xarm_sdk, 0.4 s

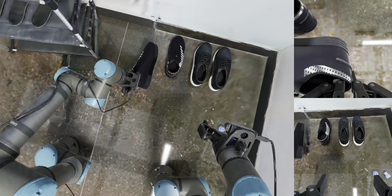R 368 -370 435, 48 0 -88, -2 -100 -1, 87. L 478 8 140, 4 -31 -95, -100 0 -5, 13. Camera 336 -112 1079, 9 3 -100, 27 -96 0
right.set_servo_cartesian([367.5, -369.9, 434.8, -179.0, -28.7, -1.7])
right.set_gripper_position(847)
left.set_servo_cartesian([477.9, 8.2, 139.6, -177.2, -18.2, -91.1])
left.set_gripper_position(127)

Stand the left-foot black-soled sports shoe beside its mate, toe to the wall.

right.set_servo_cartesian([367.6, -369.9, 434.6, -179.0, -28.7, -1.8])
right.set_gripper_position(850)
left.set_servo_cartesian([497.0, -2.7, 151.1, -177.8, -10.8, -90.6])
left.set_gripper_position(2)
